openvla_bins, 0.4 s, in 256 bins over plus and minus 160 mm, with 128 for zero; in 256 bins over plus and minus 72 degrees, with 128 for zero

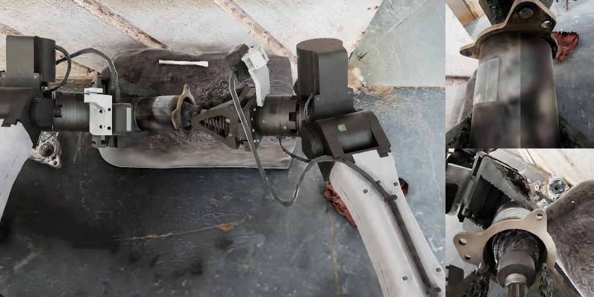R -29 -49 641, -94 -4 34, 31 -49 82, 39. L -106 -53 673, 93 0 38, -2 100 5, 53. Camera 871, 3 -36 -93

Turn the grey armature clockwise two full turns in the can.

128 128 128 210 132 99 105 128 128 128 128 128 128 33
